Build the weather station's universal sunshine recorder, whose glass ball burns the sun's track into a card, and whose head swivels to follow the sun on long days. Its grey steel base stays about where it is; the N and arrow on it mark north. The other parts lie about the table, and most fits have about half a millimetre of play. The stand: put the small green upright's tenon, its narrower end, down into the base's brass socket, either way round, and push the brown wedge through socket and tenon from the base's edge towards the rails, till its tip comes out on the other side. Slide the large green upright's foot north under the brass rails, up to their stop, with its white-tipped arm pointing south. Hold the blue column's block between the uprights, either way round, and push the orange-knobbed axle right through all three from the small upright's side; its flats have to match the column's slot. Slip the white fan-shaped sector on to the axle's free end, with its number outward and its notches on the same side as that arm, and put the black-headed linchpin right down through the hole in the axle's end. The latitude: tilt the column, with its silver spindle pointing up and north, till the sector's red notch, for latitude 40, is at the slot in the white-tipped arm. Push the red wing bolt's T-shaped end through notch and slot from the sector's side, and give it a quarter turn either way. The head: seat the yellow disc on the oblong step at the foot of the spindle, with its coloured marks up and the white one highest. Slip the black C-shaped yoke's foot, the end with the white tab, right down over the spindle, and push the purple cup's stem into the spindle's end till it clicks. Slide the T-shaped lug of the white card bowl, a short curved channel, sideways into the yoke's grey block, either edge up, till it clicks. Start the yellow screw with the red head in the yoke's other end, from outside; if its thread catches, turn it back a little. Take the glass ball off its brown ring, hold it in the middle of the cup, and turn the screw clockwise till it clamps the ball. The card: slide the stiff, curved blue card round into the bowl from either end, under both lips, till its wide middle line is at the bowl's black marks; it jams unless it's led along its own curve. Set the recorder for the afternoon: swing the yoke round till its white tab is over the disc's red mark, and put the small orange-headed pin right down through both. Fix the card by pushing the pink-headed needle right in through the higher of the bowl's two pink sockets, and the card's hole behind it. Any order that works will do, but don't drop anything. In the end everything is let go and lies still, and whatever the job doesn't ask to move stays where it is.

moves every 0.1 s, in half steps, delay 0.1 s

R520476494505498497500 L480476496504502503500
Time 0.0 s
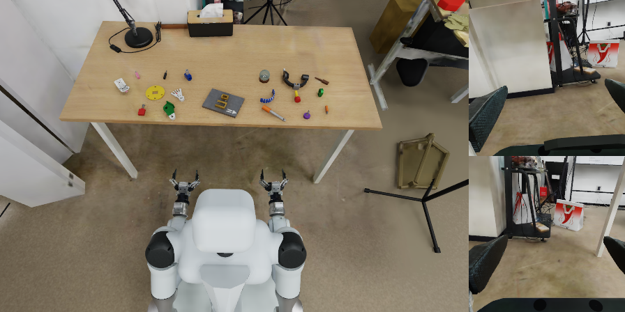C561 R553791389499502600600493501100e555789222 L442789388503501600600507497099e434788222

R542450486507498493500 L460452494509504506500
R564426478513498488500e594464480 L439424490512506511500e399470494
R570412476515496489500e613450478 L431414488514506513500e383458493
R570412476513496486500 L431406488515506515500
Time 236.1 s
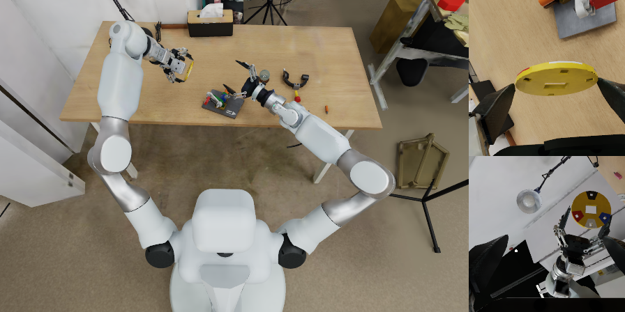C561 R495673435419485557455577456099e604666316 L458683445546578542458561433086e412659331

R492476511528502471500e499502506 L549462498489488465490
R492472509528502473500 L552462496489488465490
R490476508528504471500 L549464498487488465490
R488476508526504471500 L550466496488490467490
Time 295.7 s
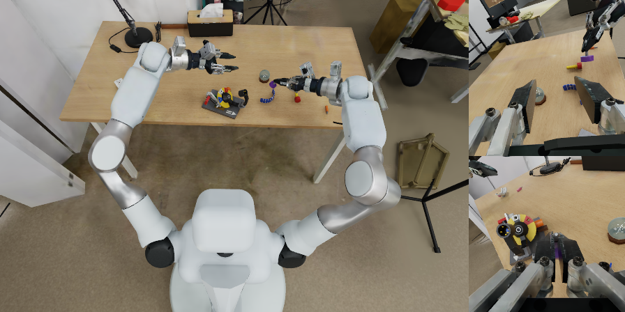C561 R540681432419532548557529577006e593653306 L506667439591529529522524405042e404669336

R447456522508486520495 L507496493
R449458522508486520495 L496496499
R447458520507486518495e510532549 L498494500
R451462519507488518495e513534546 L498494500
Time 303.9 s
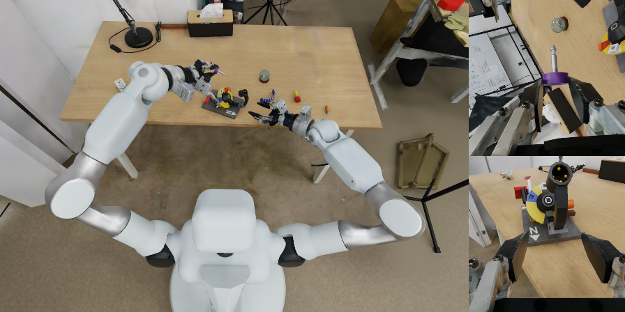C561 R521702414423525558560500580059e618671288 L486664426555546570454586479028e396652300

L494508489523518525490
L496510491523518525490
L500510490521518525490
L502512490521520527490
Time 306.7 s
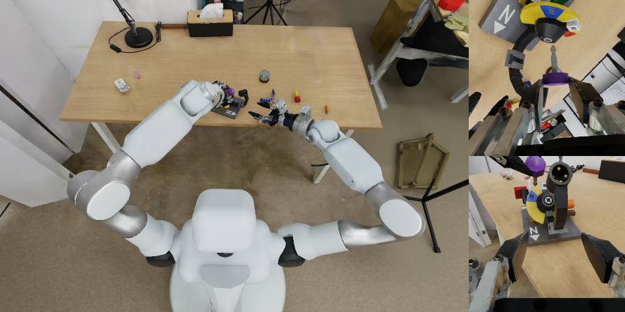C561 R521702414423525558560500580059e618671288 L499689422533564570455446571027e420641297

L514518501509504518490
L516516503510504520490
L520520500508504520490e544490493
L514514503506502511490e531494496
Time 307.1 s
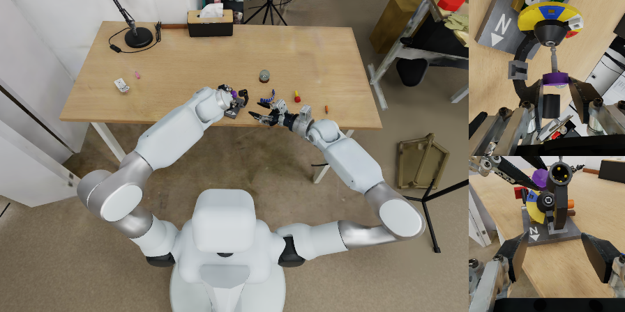C561 R521702414423525558560500580059e618671288 L502693423525564573465436568027e427639297

L506510509503502505490
L504512511502500502490
L504514511499500504490
L506512509
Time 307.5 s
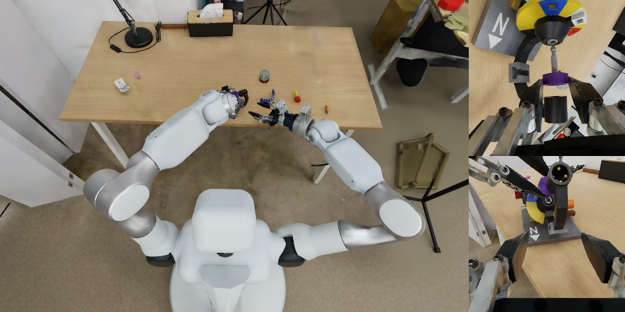C561 R521702414423525558560500580059e618671288 L504695424523563574468433567027e431638297

L504508509502500502490
L503506507
L502504502
L502504500
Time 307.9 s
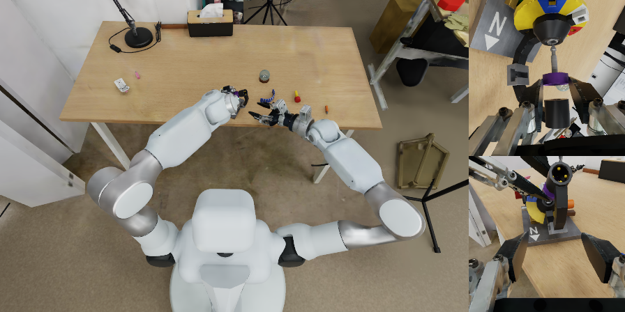C561 R521702414423525558560500580059e618671288 L504696426522563575469432566027e432639298

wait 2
L500504500498502502490
hold
L495502503
L493506503498502502490
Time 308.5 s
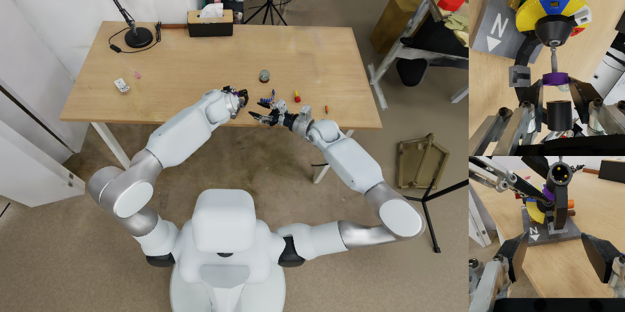C561 R521702414423525558560500580059e618671288 L504697426523563574470432567027e432639299

L491508504
L491506504e483504511
L493506503e484504509
L496506501
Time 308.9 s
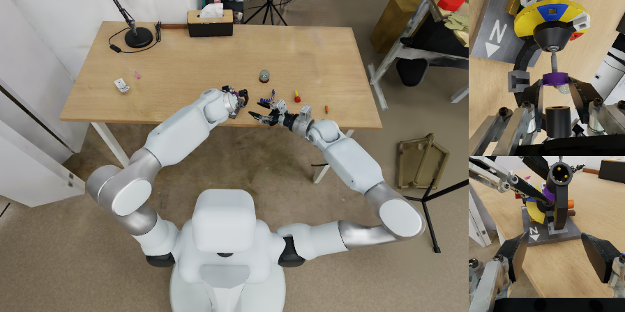C561 R521702414423525558560500580059e618671288 L503698426523564573471432568027e431639300

L496506499
L496506499
L498504500
L498504500
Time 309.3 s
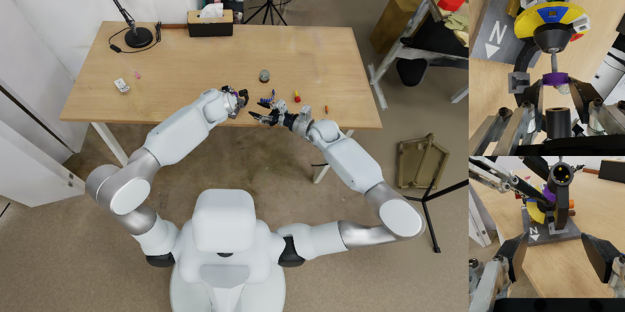C561 R521702414423525558560500580059e618671288 L503698427523564573471433568027e430639300

L498504500
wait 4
L494506501
L489510504
L486514507
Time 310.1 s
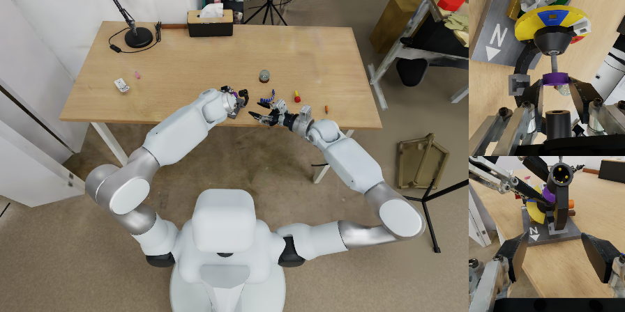C561 R521702414423525558560500580059e618671288 L502699427523564573471433568027e430639301

L486516507
L491510504
L493508503500498500490
L491510504
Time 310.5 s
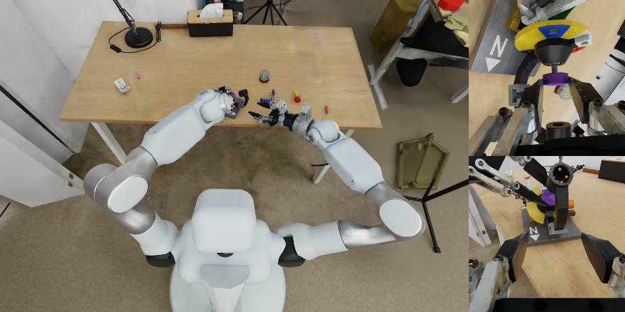C561 R521702414423525558560500580059e618671288 L500701428523564573471433568027e428640301

L491512504
L487514505
L484518509499498504490
L482520509
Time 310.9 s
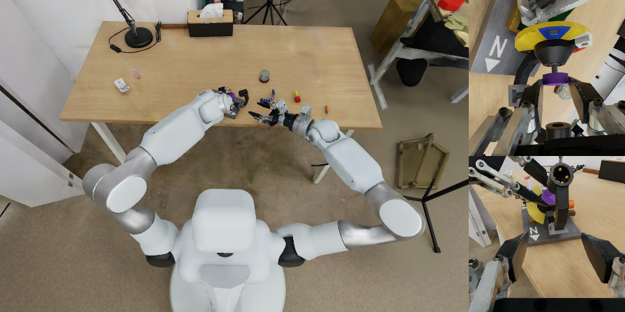C561 R521702414423525558560500580059e618671288 L500701428523564573471433568027e428640302

L487514505
L496506501
L496506501
L496506501
L496506501
L496506501
L496506501
L496506501
L496504501
L496504501
L496506501
L496506501
L496504501
R512502500504496491460 L498502502500500500519
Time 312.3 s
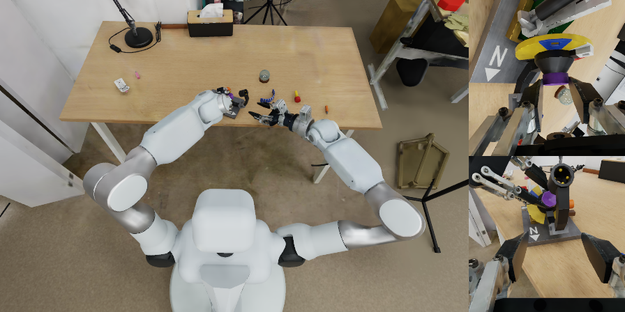C561 R521702414423525558560500580059e618671288 L498703429522564573471433568028e428640302

R524504501506492479460 L500502500500500500519
R538500506510492471469 L502500500500500500515
R542498506513490468489 L502494500
R545500507513488466500 L496476481500498498500
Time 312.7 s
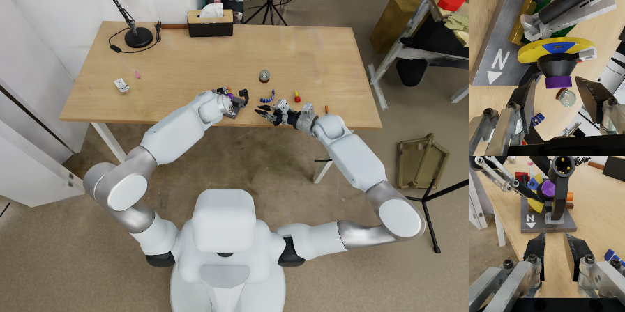C561 R526703413424534555554486583020e616669288 L498704429522565573471433568044e427640302

R547500508513488466500 L489460463499498496500
R547498508515490466500 L490458469497490483500
R545498507515490466500 L488476487493482474500
R544498505513488466500e487488503 L487488495491480472500
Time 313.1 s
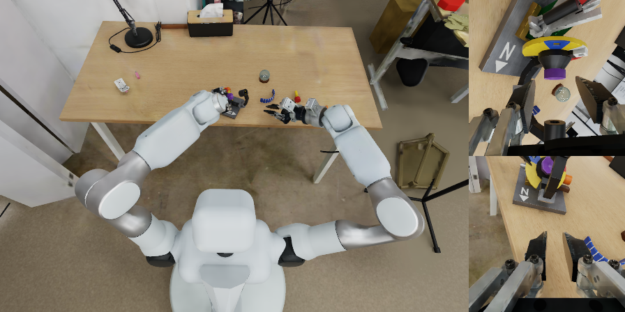C561 R535704414429547552540466585019e613665287 L496699424523565572462438568045e424640298

R544498507513488464500e489488504 L488486500492480470500
R542496506515488466500 L488488500492478470500e497498483
R540498504513488466500 L486490499490478469500e506494481
R542500504513488466500 L484486501491478472500
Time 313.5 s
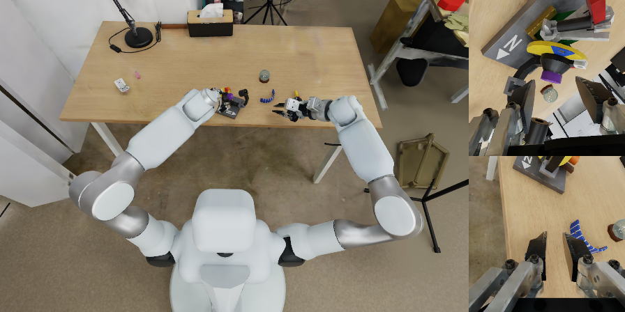C561 R544705414438560551521450584019e610662288 L493699423527566571439455565045e421640297

R544500505513488466500 L483484503491476472500
R544500505513488466500 L485484501490476471500
R544500505513488466500 L485484501490478471500
R542500502513488466500 L483482503489478473500
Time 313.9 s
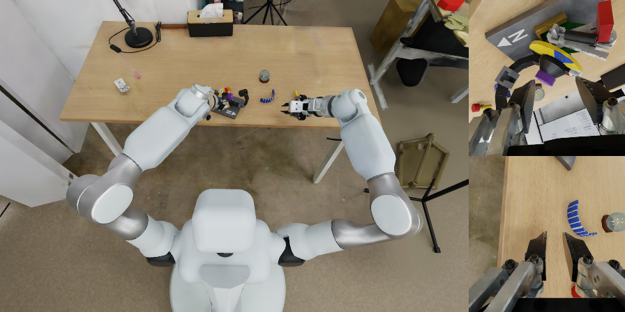C561 R553706415449569552499439579019e606659287 L491698423529566569421475556045e421640295

R544500503513488464500 L481482502489476473500
R542500502513488464500 L483480503490476471515
R542500502513488466500e495496493 L484482501488476471515
R542500502513488466500e500500492 L483482503487478473511
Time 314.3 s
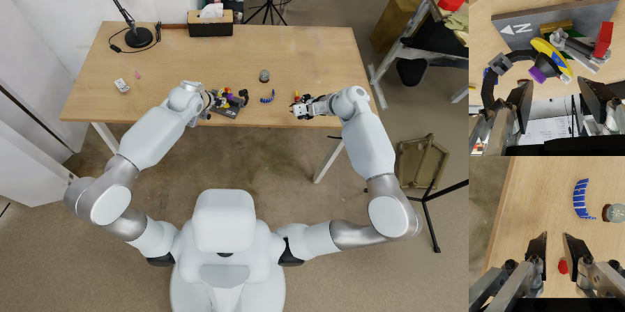C561 R562706415463575555475435572019e604656285 L488697423531567567410498543053e420640293

R536500501513486468500 L483482503487478473500
R536500501513486466500 L483482503487478473500e479506504
R540502502513488466500 L483482503485478472500e472510507
R538502502513488466500 L487484502484480470500
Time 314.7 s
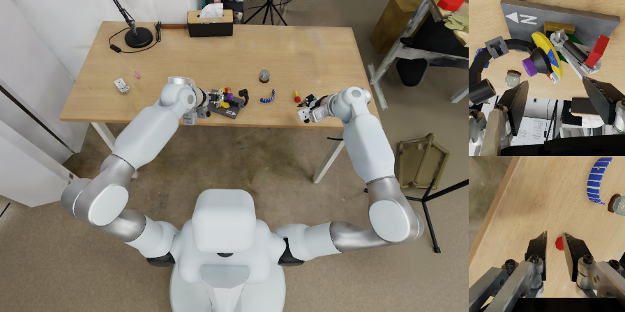C561 R571707416477577559453438562019e603656283 L484695423534568565406521527059e418640293

R538502502513488466500 L485486501485480472500
R539504500511488466500 L481486502483480472500
R539504500511488466500 L481484502483480472500e463516513
R539504500513486466500e520516484 L481482504483480472500e454520517
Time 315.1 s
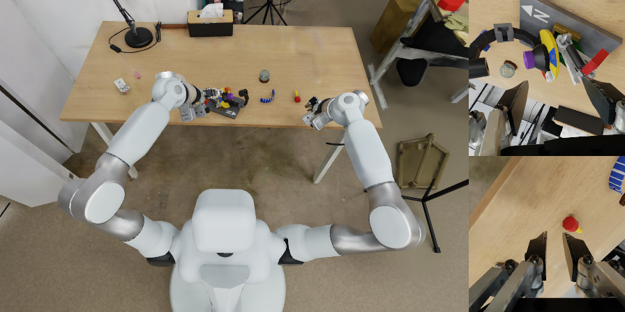C561 R580707417491575565433447552019e603656279 L482694422539569561410543509059e415642294

R539504500513486468500e526522483 L487484502484482470500
R535504501513486468500 L489484502484484470500
R535502501511486466500 L483486503482484470500e458522516
R537506499511488467500 L479486504482484470500e449528520
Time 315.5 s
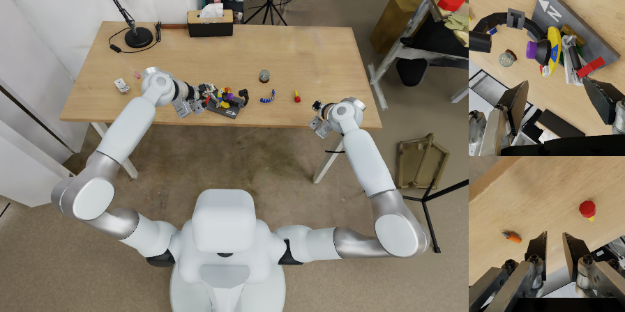C561 R588707418501570571418460541019e606658276 L480692422546568557420559493059e409644296

R539506500513488468500 L485484503482486470500
R539506500513486468500 L487484502482486470500
R539506500513486468500 L483486503482486468500e454532513
R539506500511488467500 L479488502482488468500e444538515
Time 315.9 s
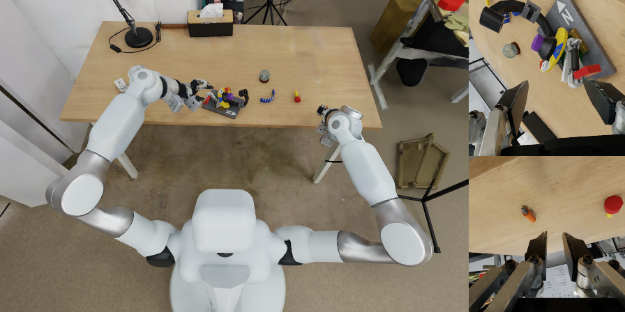C561 R598708418512560579406481529019e611663272 L476690422556564552439574473059e400650299

R536508501511488467500 L484486501482490466500
R518506500508492481500 L491488502492494480500
R507520497503498495500 L491492502494496489500
R504522499503498496500 L496490499494498489500
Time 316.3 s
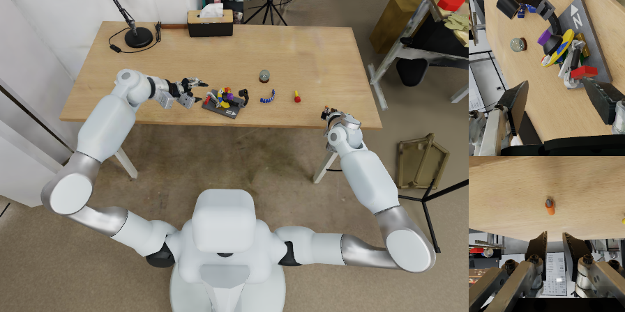C561 R604709418517552584402497522019e615669269 L474689422564559549455581462059e392656301

R504528499 L491490502495496487500e476520505
R502522500500500498500 L493492503496496489500e476520505
R502516500501500496500 L496492499498498491500
R504516501 L498494498497500493500
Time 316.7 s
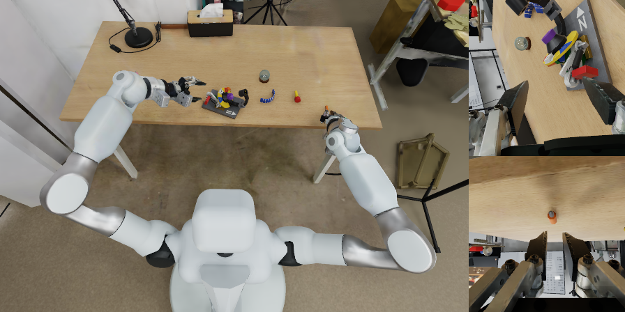C561 R604713418517551584402498521019e617670268 L472689422567556549462583458059e388658302

R504516499500498498500 L498494500497498493500
R502510500 L494492499493496486500
R500504500 L490488498490496478500
L490494500493496486500
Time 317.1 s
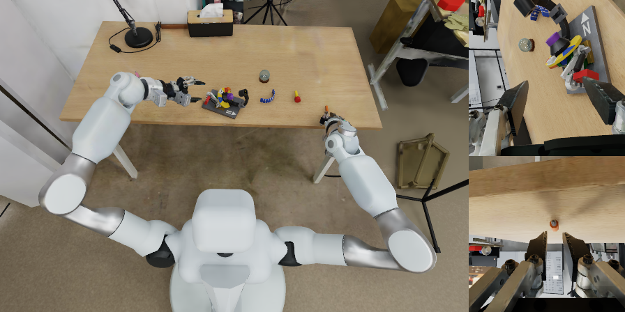C561 R605716418517551585402500520019e618672268 L472687422571551548470584454059e386660302

L496498501
L502496498
L502494498
L502494498
L502494500
L500496500
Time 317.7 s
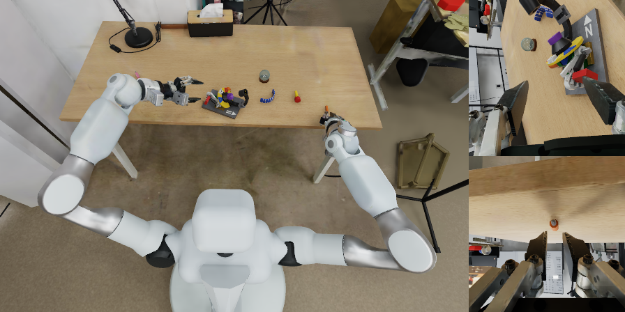C561 R605715418517550585402500520019e618672268 L471688422573550547474584452059e385662302

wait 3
R498488502498496502505
R495478505495490503505
R501484504500490502500
R508498502502494498500
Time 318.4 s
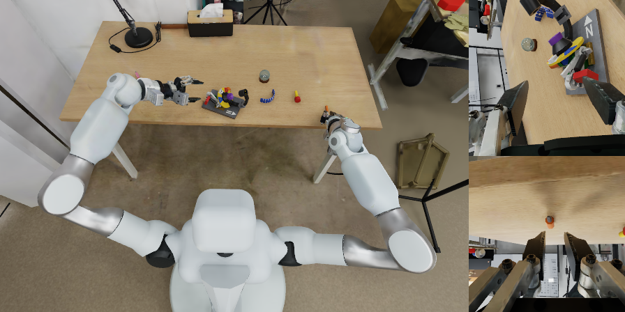C561 R604713419513552584401499515022e618672268 L471687422573550547474584452059e385662302

R507516497500496498500e498500489
R503516496500494498500e494496489
R505514495
R505510497502498500500
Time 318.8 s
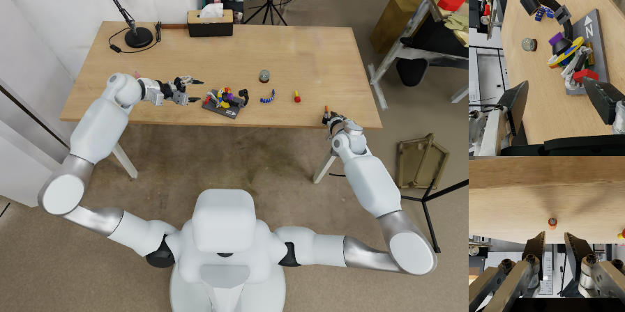C561 R605715419510551585401501511023e618673267 L471687422573550547474584452059e385662302

R500504498
Re496496497
Re494492499
hold
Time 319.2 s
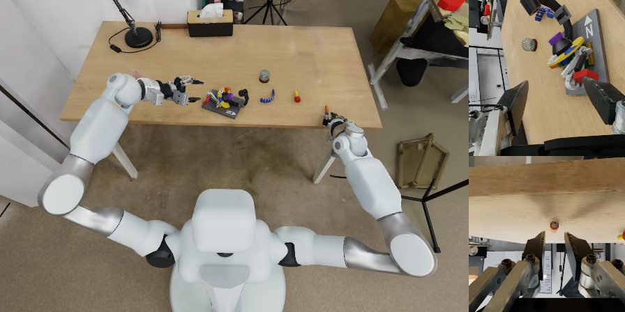C561 R605716418509550586401500510023e619674266 L471687422573550547474584452059e385662302

hold
hold
R502508509
R503512517
R502510521
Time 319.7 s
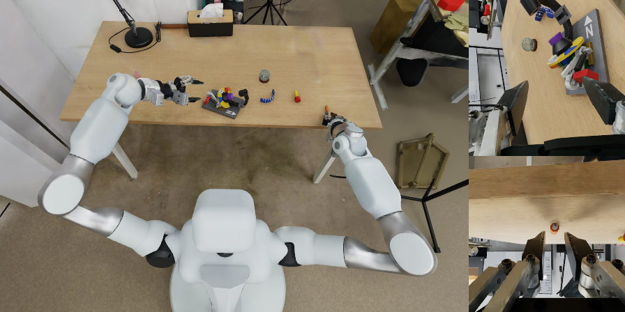C561 R606717419509551586401500510023e618673267 L471687422573550547474584452059e385662302

R500506518
R501504515e493488513
R502504513e491488513
R504506511
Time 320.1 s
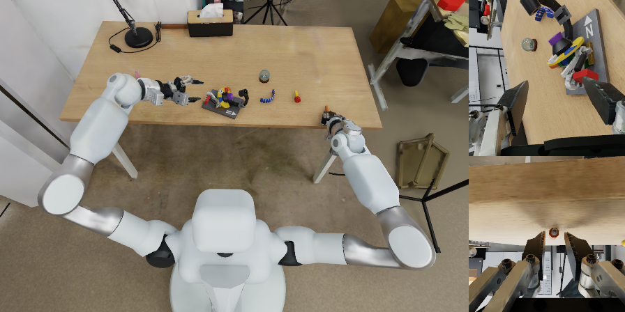C561 R606719422509550586401500510023e618672270 L471687422573550547474584452059e385662302

R503508513
R500502512
R501500506498500498477
R500500502498500498477
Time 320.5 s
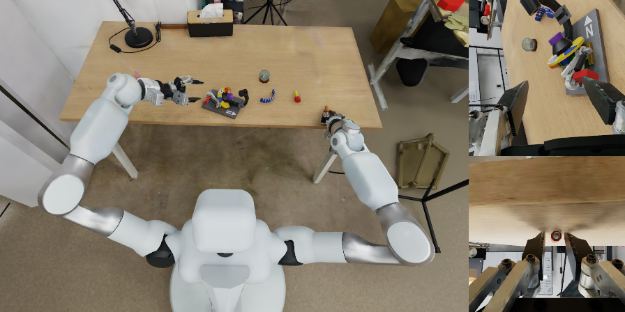C561 R606720424509551586401500511018e618671272 L471687422573550547474584452059e385662302

R500500500500500500486
R500500500500500500491
R500500500500500500491
R500500500500500500491
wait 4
R493472503502498500491 L513492507512504502466
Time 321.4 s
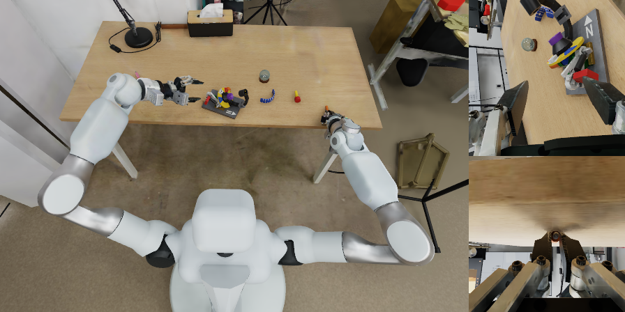C561 R606720424509551586401501510011e618671272 L471687422573550547474584452059e385662302

R487446503504496501490 L526482511522508504466
R465436509512488500490 L538480512525510505475
R446446514518480500490 L540482512527508506492
R445466511516480501490 L535490509523508507500
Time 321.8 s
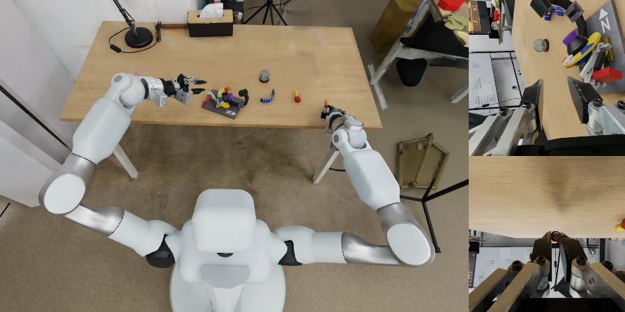C561 R601711426504546589400500505011e617671271 L475682425573544552470590467026e386661303

R443468509514482501490 L535490507521508506500e499508514
R438462512516480499490 L536484511524508505500e496510518
R438464512518478500490 L534486511522508504500
R438468512518478502490 L534486511524510505500
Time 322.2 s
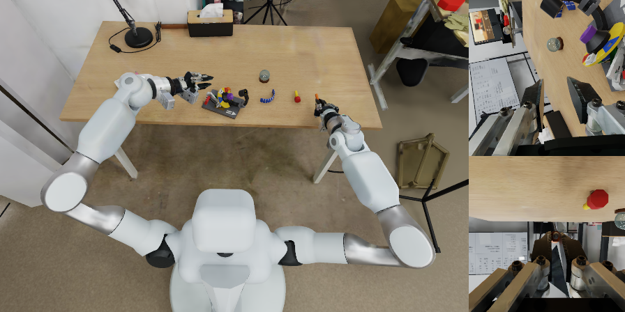C561 R590704428491536593400501490011e620674271 L482678428574537556465592484026e386662305

R434468511516478501490 L536484511525510505500
R439468510516480501490 L535490509521508506500
R441466510516480501490 L537488510521508506500
R436468512516478501490 L536484511525508505500e501510525
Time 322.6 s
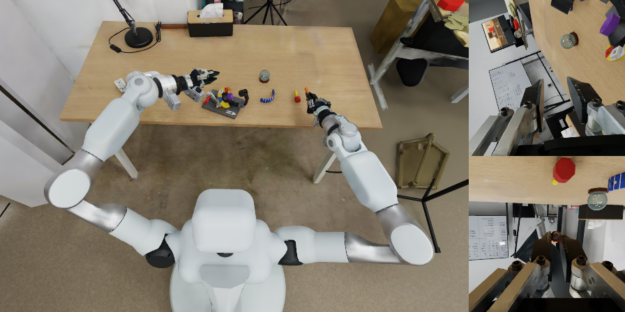C561 R577698431477524594403502476011e623678274 L488674430576530558461592503026e388661308

R440466512516480501490 L533488511524508505500e499512524
R444466513518480502490e510514529 L534486511522508504500
R440464512518478500490e508512532 L536484513523508507500
R445468511516480501490 L534484513524508505500
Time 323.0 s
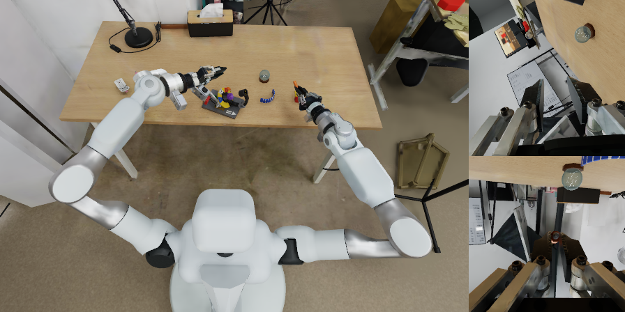C561 R564691433462512592408506461011e624679279 L494670433578523558458588522026e389662312

R442464513516480501490 L530482514524508505500
R440464512518480502490 L534484515524508505500
R442466513516480499490 L534482513524508505500
R442470513516480499490 L532486513522508504500
